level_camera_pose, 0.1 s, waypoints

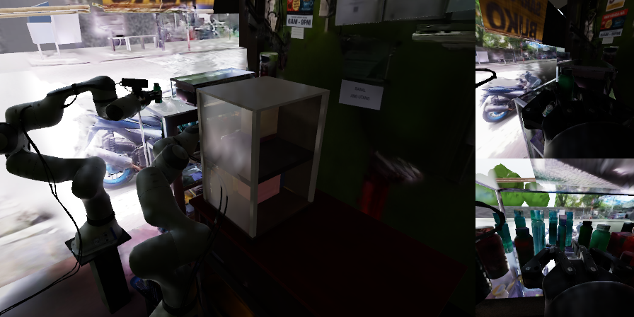R -226 622 1558, -61 0 80, 80 0 61, 37. L -410 371 1438, 27 0 96, 96 0 -27, 37. Camera 677, 0 46 89, 100 0 0
R443656640439500580580500561037 L398593609527500596596500473037

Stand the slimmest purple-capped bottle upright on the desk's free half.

R441656642439501580580500561037 L397593609527500596596500473000
